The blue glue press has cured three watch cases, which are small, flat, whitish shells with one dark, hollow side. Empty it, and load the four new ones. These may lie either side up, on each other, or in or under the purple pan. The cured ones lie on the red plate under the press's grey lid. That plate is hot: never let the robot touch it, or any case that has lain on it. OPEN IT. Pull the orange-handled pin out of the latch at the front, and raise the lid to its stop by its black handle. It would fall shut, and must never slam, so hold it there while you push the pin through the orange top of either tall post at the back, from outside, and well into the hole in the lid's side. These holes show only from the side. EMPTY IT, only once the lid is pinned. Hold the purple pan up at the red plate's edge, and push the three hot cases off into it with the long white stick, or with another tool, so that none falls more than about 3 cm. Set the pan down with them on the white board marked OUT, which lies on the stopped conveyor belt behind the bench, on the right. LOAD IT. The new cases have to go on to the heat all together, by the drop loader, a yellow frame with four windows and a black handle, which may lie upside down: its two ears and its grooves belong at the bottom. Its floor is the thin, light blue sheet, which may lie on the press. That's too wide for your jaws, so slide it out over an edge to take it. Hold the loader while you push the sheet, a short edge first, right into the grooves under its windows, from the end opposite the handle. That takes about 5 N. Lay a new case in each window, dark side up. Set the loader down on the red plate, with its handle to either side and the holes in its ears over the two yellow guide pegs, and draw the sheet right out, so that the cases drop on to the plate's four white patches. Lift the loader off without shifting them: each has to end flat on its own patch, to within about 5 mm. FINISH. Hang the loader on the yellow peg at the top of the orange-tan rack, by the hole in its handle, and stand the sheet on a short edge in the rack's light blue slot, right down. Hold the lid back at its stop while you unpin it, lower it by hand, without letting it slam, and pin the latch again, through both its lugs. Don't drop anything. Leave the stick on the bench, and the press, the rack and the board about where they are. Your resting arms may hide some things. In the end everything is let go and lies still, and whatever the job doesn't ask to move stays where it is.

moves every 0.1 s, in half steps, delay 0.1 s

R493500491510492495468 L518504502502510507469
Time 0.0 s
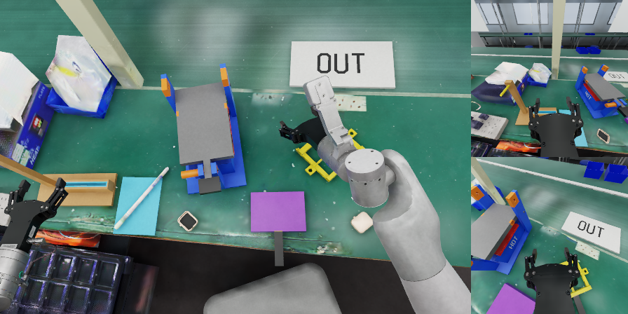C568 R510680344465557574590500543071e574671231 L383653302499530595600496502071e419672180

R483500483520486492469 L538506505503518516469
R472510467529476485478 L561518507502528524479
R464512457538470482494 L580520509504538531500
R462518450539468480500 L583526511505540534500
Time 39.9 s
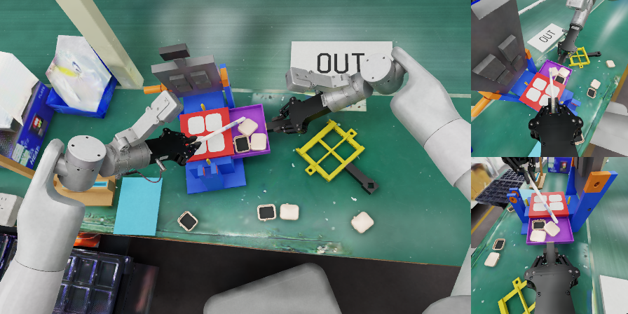C568 R498695347419557490488500599020e584640282 L454677330556570544561500421011e388643228

L463484495
R515500501 L434472494
R527500503 L417466494
R549502507 L396478495504484499490
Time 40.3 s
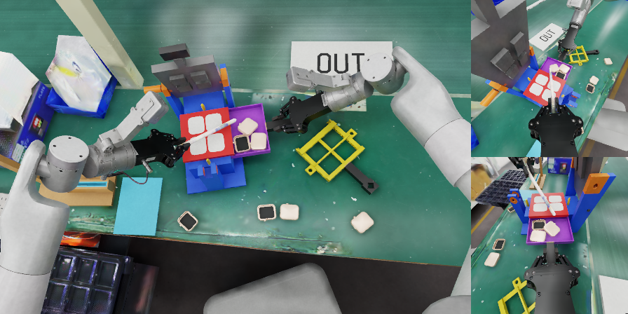C568 R499695347418557490488499599020e585640281 L444673328557570543560500420011e384641223

R561504507499502497490e525476496 L386490491509472499490
R564510518499522497490e543474479 L393512479512462496490
R563514531499538496490 L402522471513452494490
R558522527497546497490 L426548459513450494490
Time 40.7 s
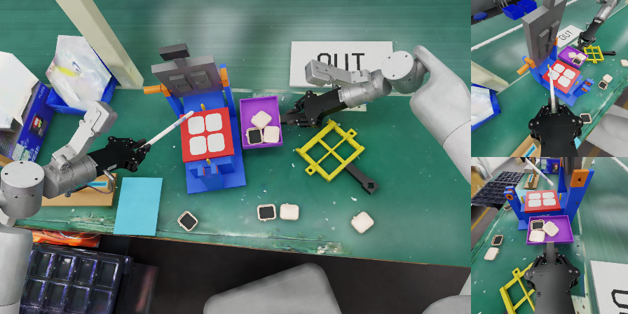C568 R509694352417556503502499600020e591636278 L422672326544564563580505440011e381644208

R552524527497550497490 L444566455513450494490
R549524524497550497490 L477586481512452491490e566582424
R547524523497548497490 L500594513512452491490e592598463
R544526524497550497490 L523584542515452488490
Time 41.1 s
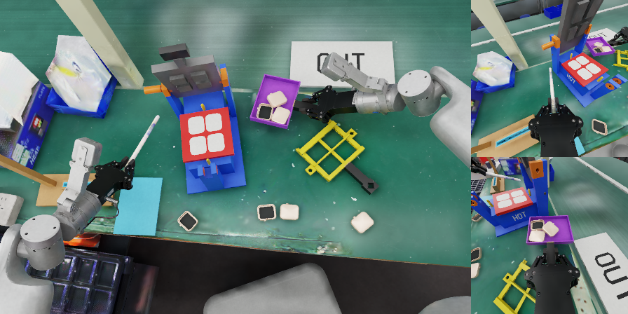C568 R517696361424556533539499592020e599635270 L414687324519555581596507473011e392657194

R543524524497550497490 L522576559514450490490
R541524521497548497490 L527570567514450490490
R543522524496548499490 L529566572514452490490
R540520525496550499490 L525560560512462491490
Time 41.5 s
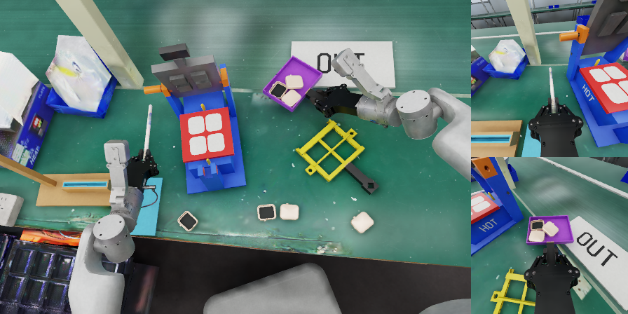C568 R526698369442556559571500571020e603635265 L417701337489545589599503511011e413671199

R537520526498550499490 L520552550508470494490
R529520525498548499490 L508542526503484497490
R531520526498548499490e472554490 L509532510
R529516527499548502490e462560493 L497522501
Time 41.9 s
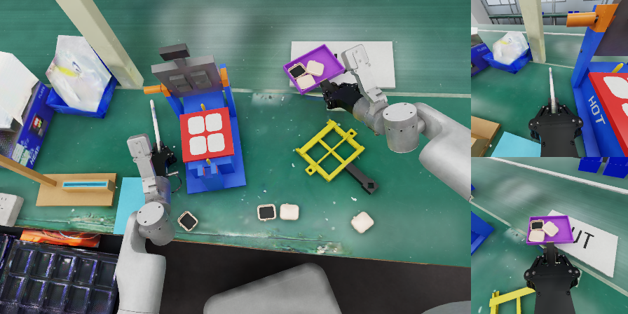C568 R535701376469557576592498539020e600641263 L419709343479542588597500524011e425675206

R529520527497550501490 L499516502
R530520530497550501490 L499508502500500500518
R528510535499550502490 L499502502500500500518
R520514528501538503490 L501498503500500500515
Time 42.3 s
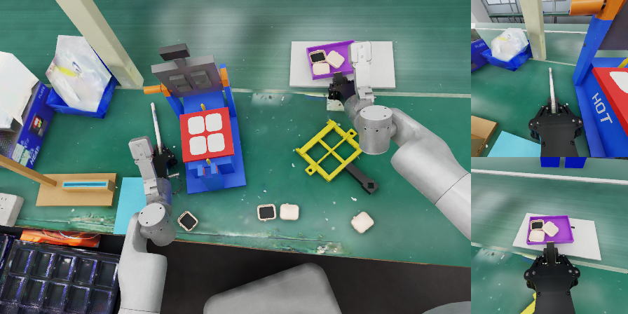C568 R543704383499558582600499502020e591651264 L419711344479542588597500524024e425675206

R509520522501526503490
R507524511500514500490
R501524504
R500520500
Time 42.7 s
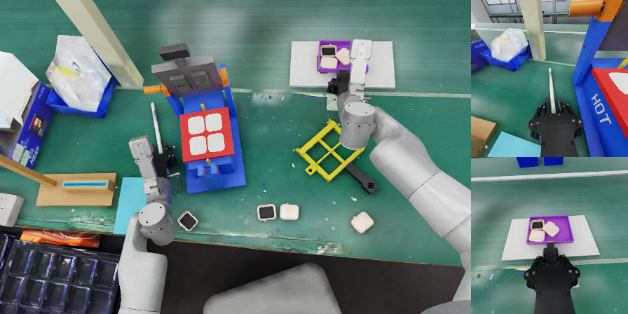C568 R544708385508558581599501489020e584656266 L419711344479542588597500523027e425675207

R500518500
R500510500501498498517
R500506500501498498517 Le489498500
R501504498501498498514 Le489498500
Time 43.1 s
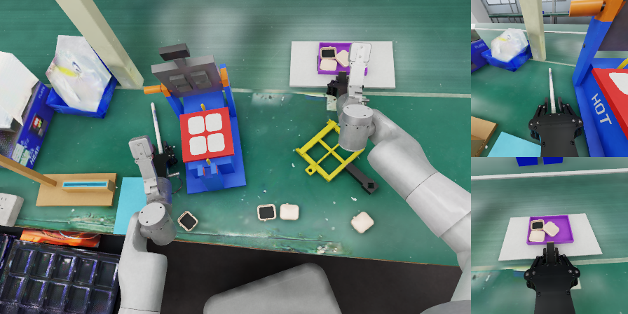C568 R544709386508557582599501490032e583657266 L420711344479543588597499524027e425675207

R501506498
R501506498
R501506498
R501504498
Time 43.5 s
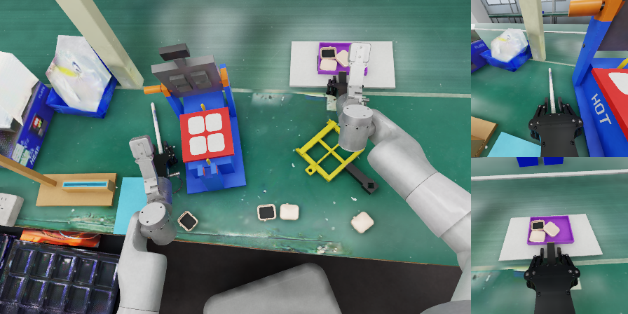C568 R544709386508557582600500490035e583657266 L419711344479542588597500523027e424675207

R501504498
R501504498
hold
hold
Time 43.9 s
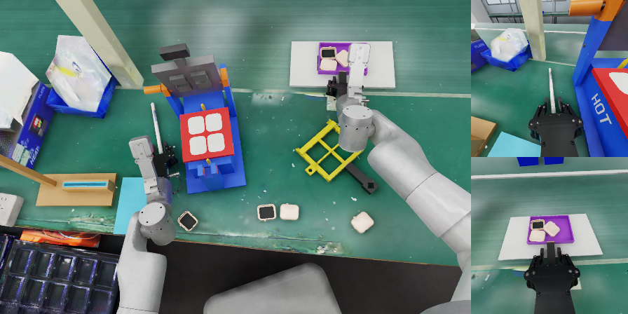C568 R544710386508557582600500490035e583657265 L419711344479542588597500523027e424675206

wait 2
R500482494 L501480492
R500462489 L503460486
R503454455500488500507 L500460477496520501533
R505460421498474499507 L495472466487542500533
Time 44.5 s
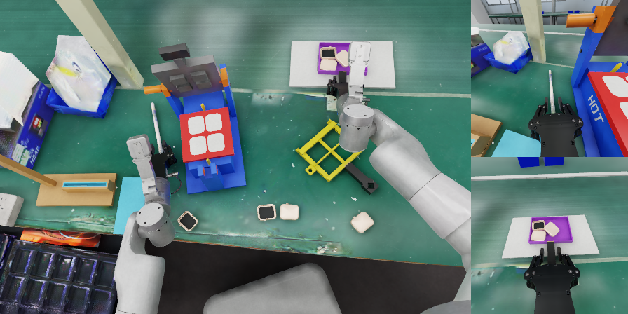C568 R543704382505557582600501494037e589653262 L421706342485544589599499517038e419673204

R514484390495464496505 L479484463484550503522
R516496378493460495500 L480488467486550503505
R519504371494458494500 L477494469484550503500
R519504371494456494500e581356459 L482496468484552503500
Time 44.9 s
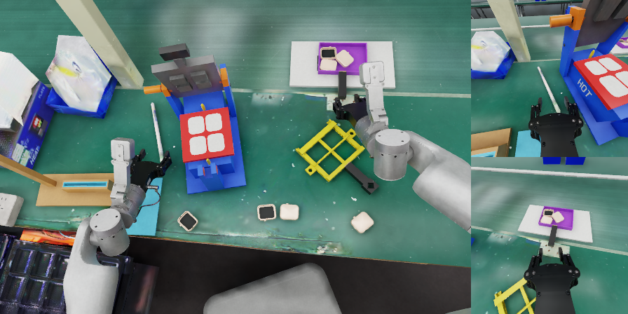C568 R544700360482558579598500522041e606634254 L420704334518554582598499479060e401664201

R517508368492456493500e556320499 L477496469484552503500
R516514366492456493500 L480498467484552503500
R514518360491454490500 L477496469484552503500
R510518353490448488500e436328596 L479496469484552503500
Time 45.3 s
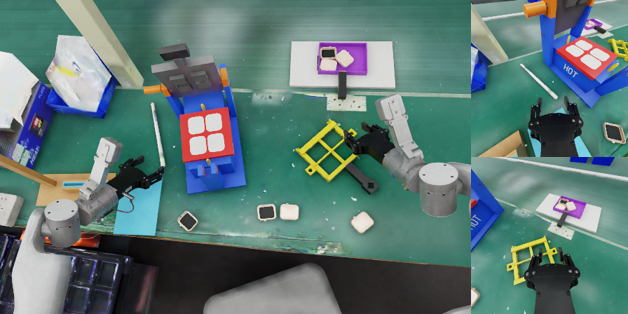C568 R545699336460559570587501549041e612602258 L418704326547563562582494443060e388653207

R516510385491460488500e460410535 L478496473484552503500
R510492438497478497500 L480496472484552503500
R502490477500490500500 L487494483487538502500
R500496494 L493496491491526501500
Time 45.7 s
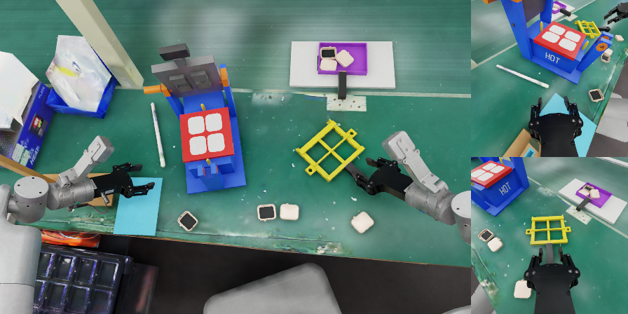C568 R547701319450565558576500565041e606584267 L414704319564569535558487419060e384645218

R497496501e508504488 L499498496496514501500
R497496501e508504488
R496496505
R495496502
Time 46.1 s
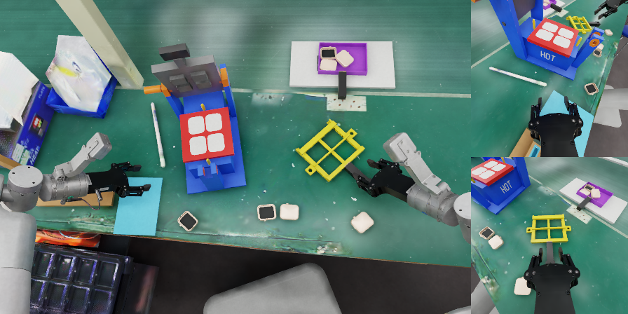C568 R547701319450565558576499565041e606584266 L414704319565570530553486416060e385642223

hold
hold
hold
hold
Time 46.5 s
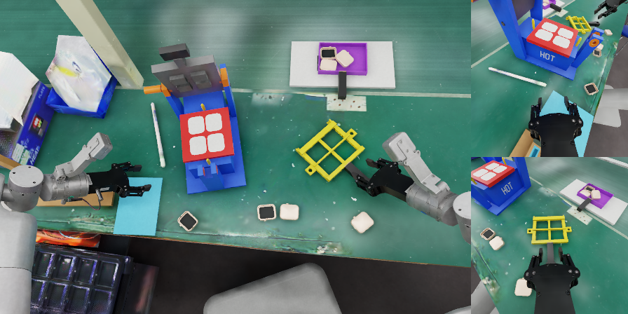C568 R547700319450564558576500566041e606584266 L414704319565570529553486416060e385643223

hold
L500510500
L502518501
L503530499
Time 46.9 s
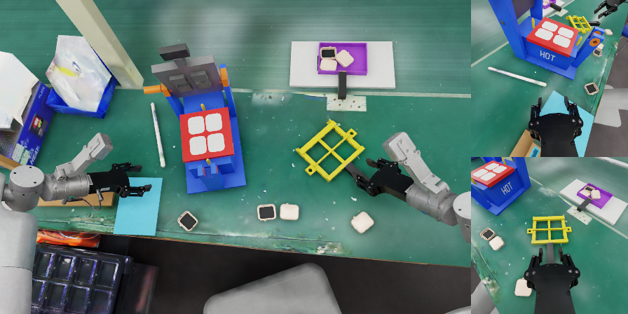C568 R547700319450564558576500565041e606584266 L414705319565570529553486416060e385643224

L503540497
L503532497e500496506
L503520499e496490505
L494510500
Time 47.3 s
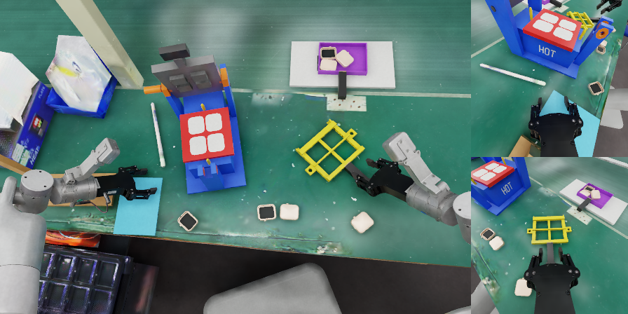C568 R547700319450564558576500565041e606584266 L415711318566569529552486416060e386644225

L494508500
L496508499
L496508499
L497508497
L497508497
L497508497
L497508497
L497506497
L497506497
L497506497
L497506497
L497506497
L497506497
L497506497
L497504490
L497502486
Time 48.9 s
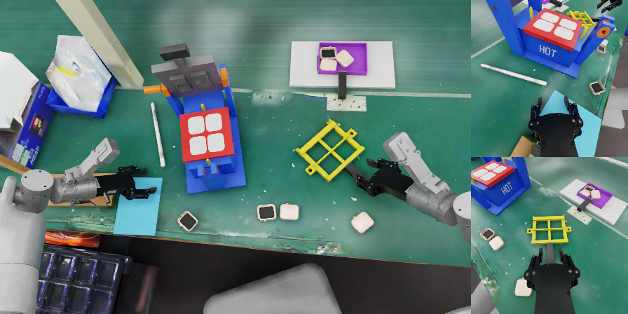C568 R547700319450564558576500565041e606584266 L415711319566569530553486416060e385643224

L496502471
L497500461
L497500450
L497502448e473484452
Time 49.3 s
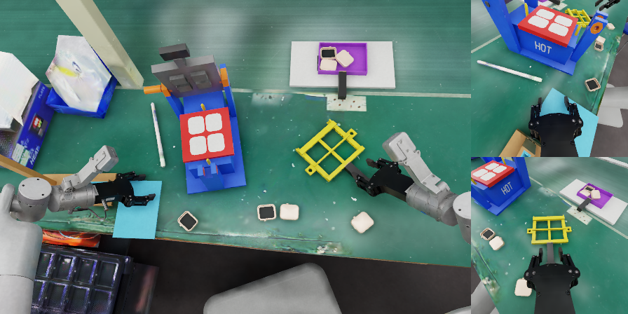C568 R547700319450564558576500565041e606584266 L414711312565570530553486416060e382642218

L495502447e474480453
L496502446
L498502457
L499502468
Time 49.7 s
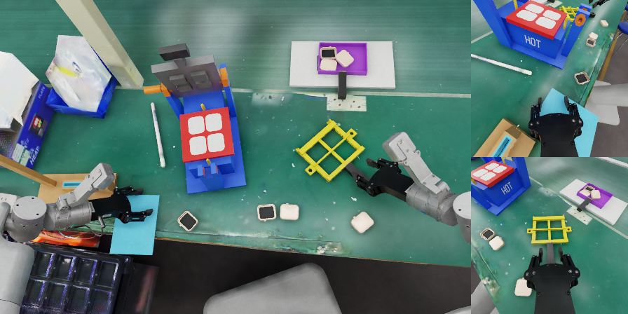C568 R547700319450564558576500565041e606584266 L414711303565570530553486416060e379640210

L500500483
L499500491
L501500496
hold
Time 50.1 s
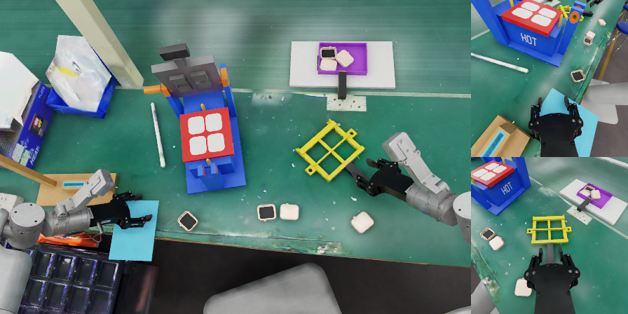C568 R547700319450564558576500565041e606584266 L414711301565570530553486416060e378639208

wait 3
L501492503
L501484509
L500468511
L500452513
L500448487497488484466
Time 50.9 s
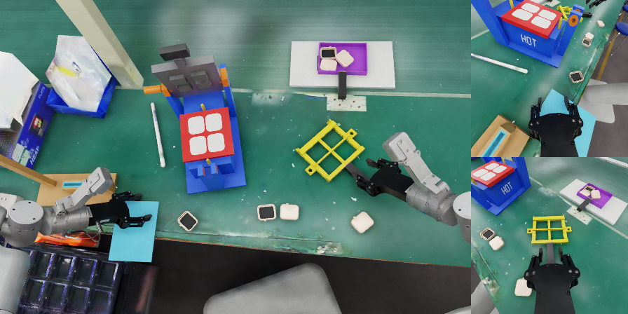C568 R547700319450564558576500565041e606584266 L414707301565570528553485416060e377638206

L502452465491478467466
L493474449486472463477
L492480450484472462494
L488486449484470462500
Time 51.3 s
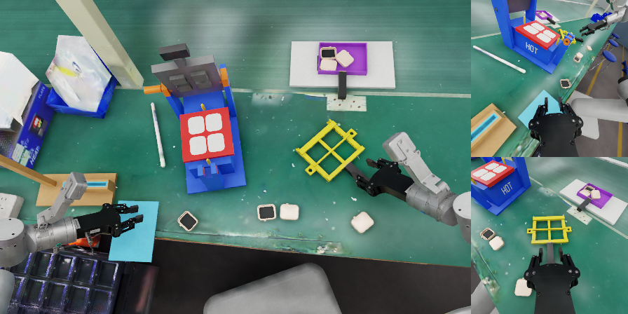C568 R547700319450564558576500565041e606584266 L414700293576555535560462430027e375635197

L488488449484470460500
L485496448484472460500
L484498450484472460500
L480502450482470462500
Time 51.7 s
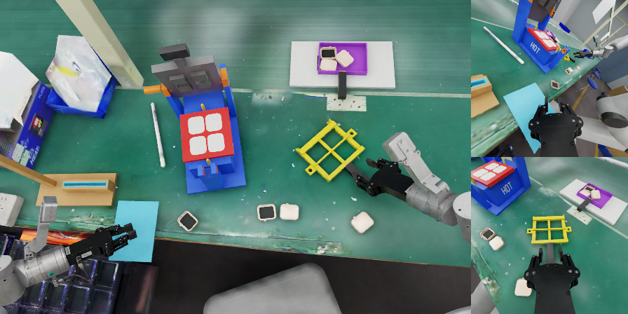C568 R547700319450564558576500565041e606584266 L412697282581536547558436449026e375633186

L480504450482470462500
L480508450484470462500
L479514452484472462500
L478520454484472462500
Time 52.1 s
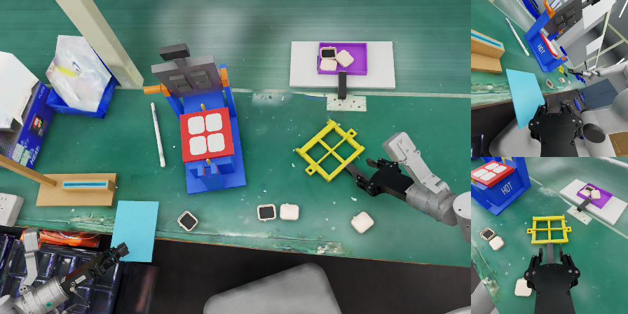C568 R547700319450564558576500565041e606584266 L408698272578519560545416469026e376632179

L479526457482470462500
L486536461483470460500
L489542466483472460500
L494550481483472460500
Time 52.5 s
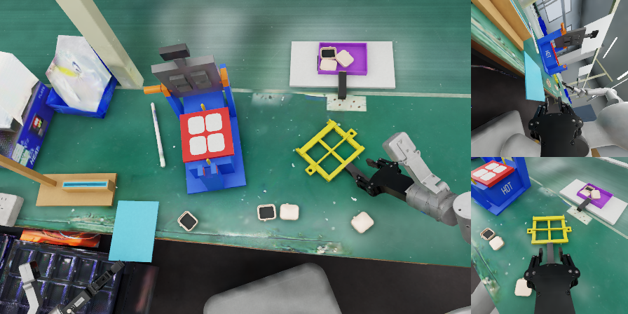C568 R547700319450564558576500565041e606584266 L404704265567506574523403488026e379636175

L495552490483470460500
L501542498487476470500
L502530501492484480500
L498514506497492490500
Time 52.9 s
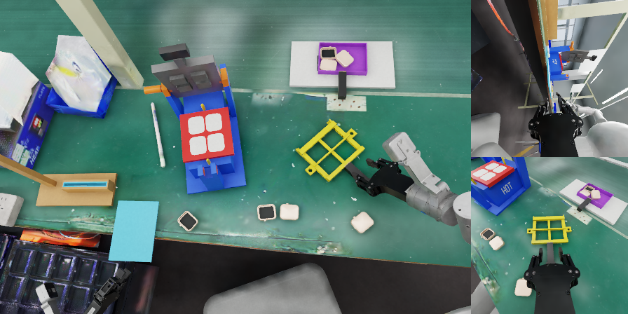C568 R547700319450564558576500565041e606584266 L404713263555501584501400500026e383643174

L499504504
L498498506
L498496506
L498496506
L498496506
L498496506
L499498504
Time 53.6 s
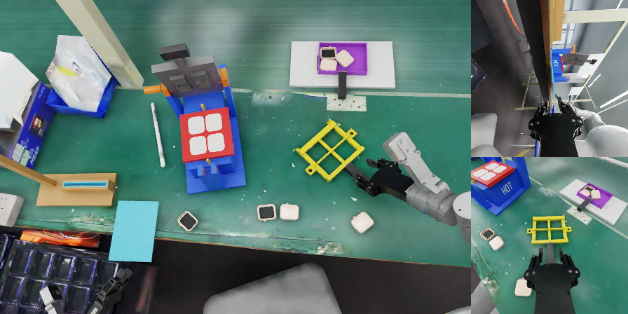C568 R547700319450564558576500565041e606584266 L404714263554500584500400500026e384644174

hold
hold
hold
R499508502500500500489 L501500509500500500492
R499516504500500500489 L505500517500500500492
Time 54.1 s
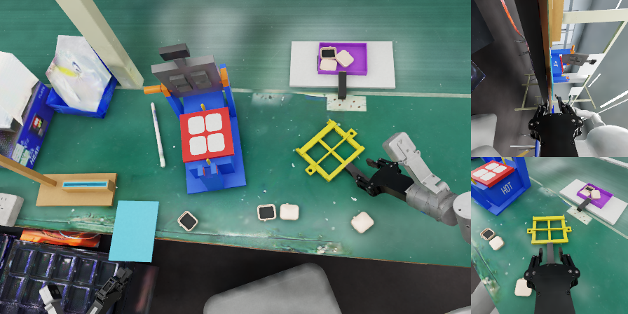C568 R546701319450564558575500566039e607585265 L404714264554500584500400500024e385645175

R499528504500500500492 L509498529501500498494
R499536504 L511498534
R499538504 L513498536
R497538503 L513498536
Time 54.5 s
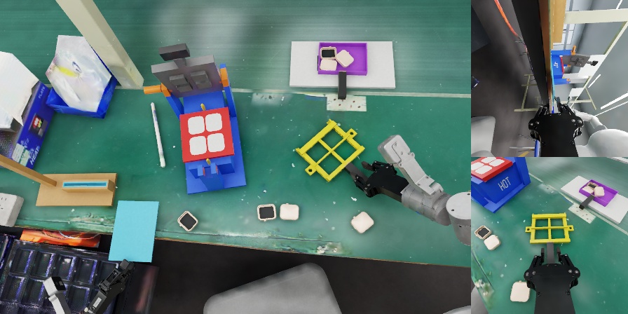C568 R546707320450564558575499566031e610592263 L406714270554500584500400500018e385647176

R497530501 L509498529e511514500
R497522501 L505498521e511514498
R499510502 L501500509
hold
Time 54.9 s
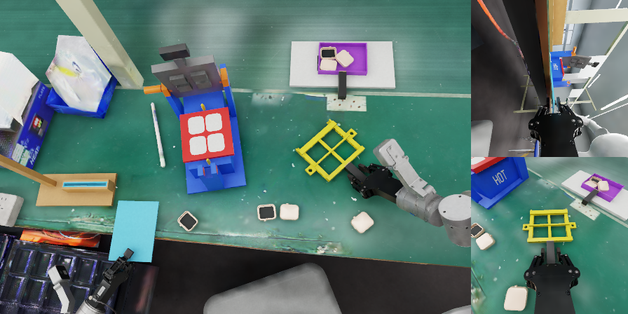C568 R545711320450564558576500566031e613599259 L407713275554499584500400499018e387649177

R502502501500500500468 L501504496497500501482
R502502501502500501468 L501504496498500499482
R501502498500500500480 L499500496500500500491
R501502498500502500481
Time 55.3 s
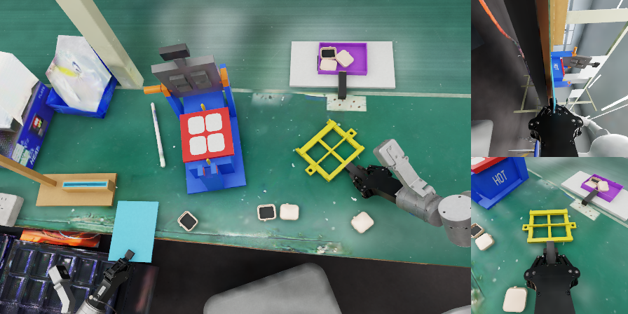C568 R545711320450564558575499566020e613600259 L407713275554500584500400500003e387649177

R501500498500500500480
hold
hold
hold
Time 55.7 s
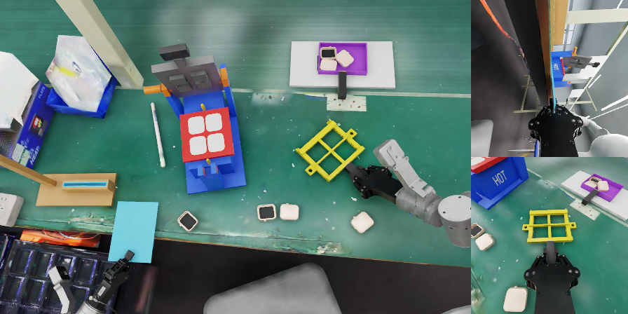C568 R545711320450564558576500565020e612599260 L407713274554500584500400500003e386648176

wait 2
R500480500 L502480501
R498458499500498500490 L503460499
R470460489502474505490 L536444464500522500498
R445472481507452511490 L571442432500544500498
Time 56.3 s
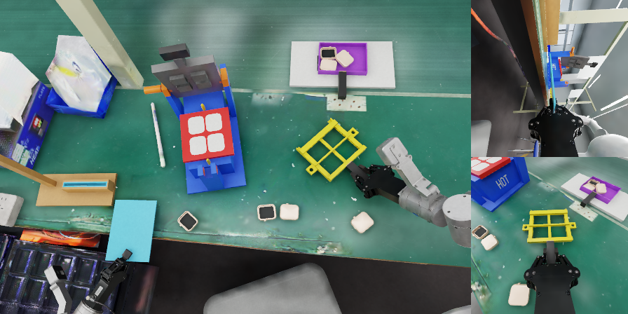C568 R543706318444563554570501571020e611595262 L410706272559500581500400500003e383643175

R442478477509448512490 L582442419498552499498
R445478476507448511490 L582444419498552499498
R446472474506446508490 L582444419501552498498e483460494
R449468476504448506490 L583442421501552498498e487466495
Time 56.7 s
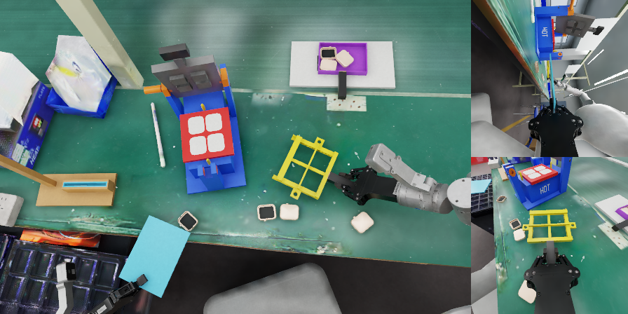C568 R531702311423557529536502593020e612597261 L428695255585500553500400500003e378632173

R451462472504448506490 L583440421501552498498
R451458472505448504490 L582440419501552498498
R453454472506448502490 L581452450501540498498
R451446476506448502490 L581464482500530500498
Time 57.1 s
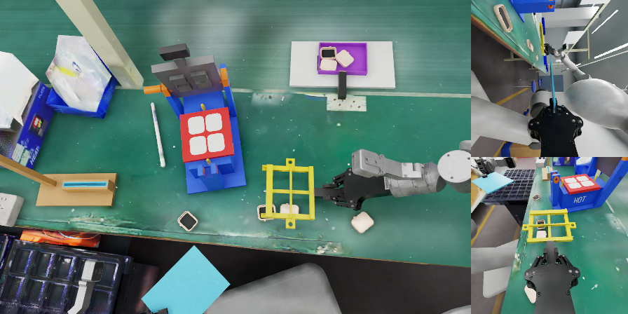C568 R523696301418558494495502600020e613608256 L445685240598500521500400500003e376628174

R447436481508450503490 L563480508501516498498
R445430482510448501490 L543490522
R448432473510448497490 L520496516
R449436465510446495490 L506496506
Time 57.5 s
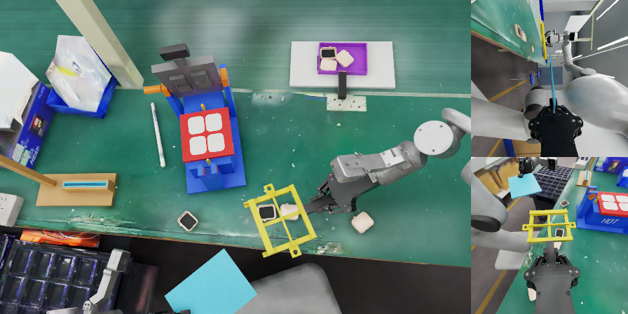C568 R516687293429561465458502591020e611625255 L454682242599500514500400500003e377630175

R460456469510458497490
R470474477507470498490e484488545
R488488487504486499490e496478528
R494486504506496502490
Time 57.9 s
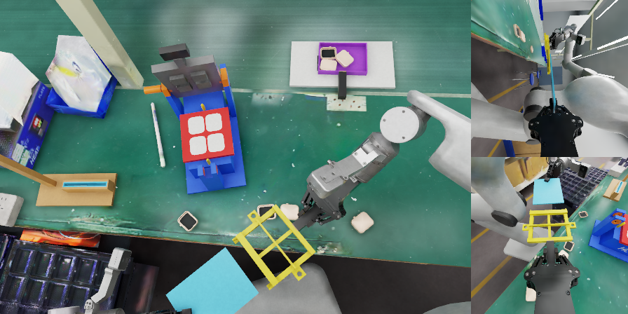C568 R511683286440564453438501579020e607629261 L454682242599500514500400500003e377631175

R496492505
R497494501
R497494501
R497494503
R497496503
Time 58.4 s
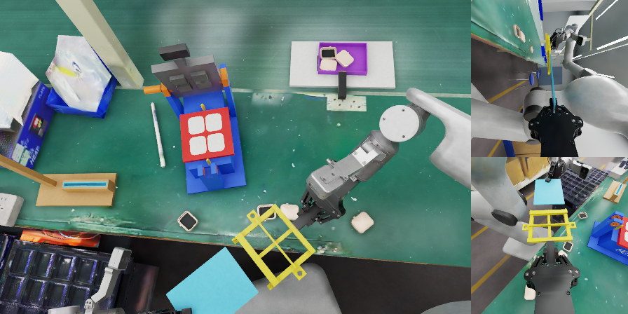C568 R511682287440564453438499579020e607628262 L454682242599500514499400500003e377631175

R497496501
hold
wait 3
L508500503
L513500505500498500498
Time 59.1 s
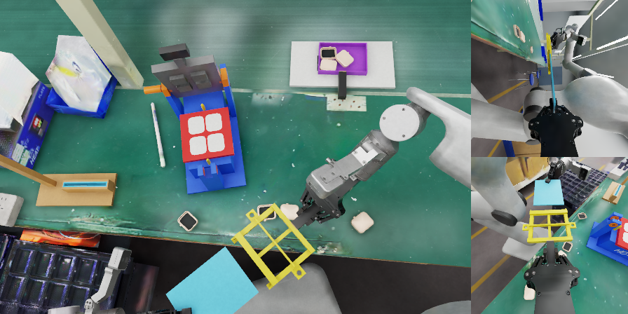C568 R510682287439564453438499579020e607628262 L454682242599499514499400500003e377631175

L515500505
L516500503502498501498
L514500507
L514500507
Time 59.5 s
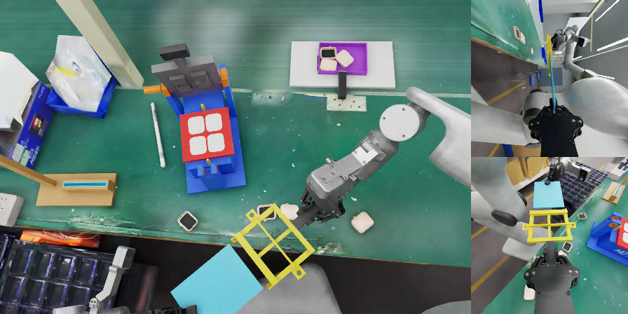C568 R510681287439564453438499579020e607628262 L457682244599500516500400500003e377632175

L512500508
L512498508
L510502508
L508504507
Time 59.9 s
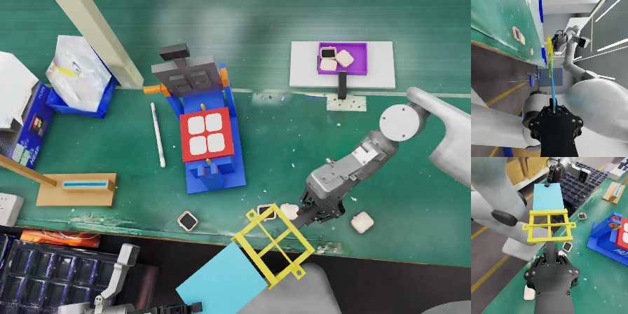C568 R510681287439564453438499579020e607628262 L459683245599499516499400500003e378634176

L506506506
L507506505
L510504508
L512502508
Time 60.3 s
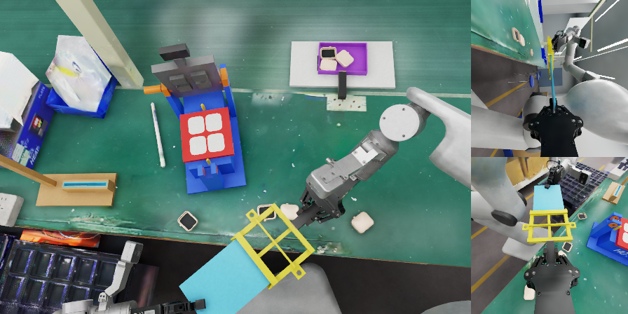C568 R510681287439564453438499579020e607628262 L461683247599499515500400500003e379636176

L515500512
L518498515
L512498508
L506498502
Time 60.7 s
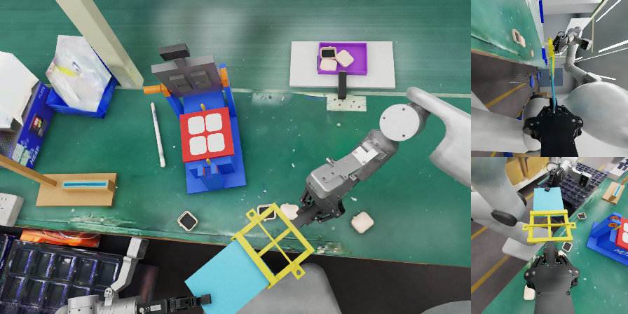C568 R510681287439564453439499579020e607628262 L463684249599500516500400500003e380639177

hold
hold
L510498508
L520498516
L532498524
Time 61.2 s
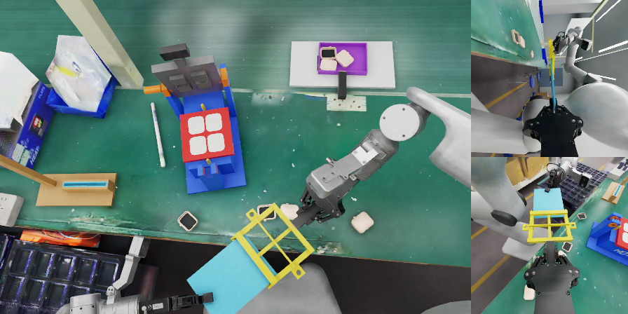C568 R510681287439564453438499579020e607628262 L465684250599500516500400500003e381641178

L538496531
L541496534
L541496534
L540498531
